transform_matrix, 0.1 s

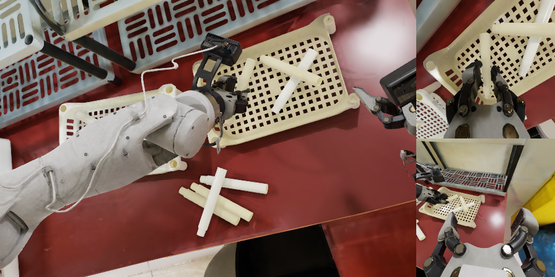R 357 -355 201, 93 24 -28, 26 -97 2, 120. L 445 -86 38, 37 -29 -88, -61 -79 0, 18. Camera 169 -267 857, 23 30 -93, -22 -91 -35
right matrix: 0.261 0.257 0.930 0.357 0.090 -0.966 0.242 -0.355 0.961 0.021 -0.276 0.201; gripper: 0.120
left matrix: 0.698 -0.612 0.372 0.445 -0.539 -0.791 -0.288 -0.086 0.471 0.000 -0.882 0.038; gripper: 0.018

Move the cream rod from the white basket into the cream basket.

left matrix: 0.697 -0.613 0.373 0.445 -0.540 -0.790 -0.290 -0.087 0.472 0.001 -0.882 0.035; gripper: 0.030
